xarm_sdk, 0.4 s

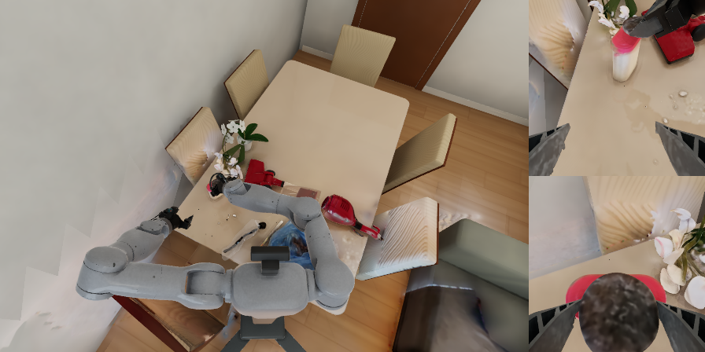R 537 233 141, 56 45 -70, 62 -78 0, 61. L 357 368 176, 65 -28 -70, -39 -92 0, 74. Camera -146 38 1389, 50 -3 -86, -1 -100 2
right.set_servo_cartesian([536.6, 232.6, 141.2, -179.6, -45.7, 38.1])
right.set_gripper_position(623)
left.set_servo_cartesian([357.3, 367.5, 176.4, 179.7, -45.3, -22.9])
left.set_gripper_position(763)

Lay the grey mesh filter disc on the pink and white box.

right.set_servo_cartesian([550.7, 246.6, 135.2, -180.1, -45.8, 38.5])
right.set_gripper_position(204)
left.set_servo_cartesian([357.3, 367.5, 176.3, 179.7, -45.3, -22.9])
left.set_gripper_position(773)
